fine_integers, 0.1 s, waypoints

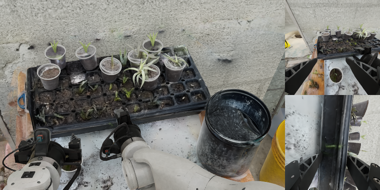R 613 -71 62, 92 14 -37, 37 6 93, 56. L 484 111 200, 84 -12 -53, -14 -99 0, 82. Camera -6 -8 951, 61 -13 -78, -18 -98 2
61273,-7085,6188,13826,16192,10864,5646,48384,11074,19957,26810,-1843,14907,8175

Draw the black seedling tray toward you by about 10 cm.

59438,-6374,5899,13825,16316,10967,1689,48399,11104,19953,26852,-1790,14935,8240
